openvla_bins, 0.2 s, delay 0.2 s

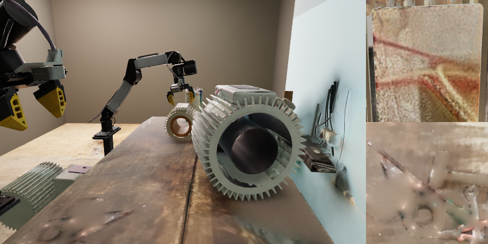R -285 -9 475, 45 88 17, -15 26 -95, 94. L -4 -101 1232, 13 99 -6, -98 14 17, 85. Camera 408, 0 -97 -25

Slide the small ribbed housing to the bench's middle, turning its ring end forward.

128 128 128 128 128 128 255 129 131 128 127 128 129 228
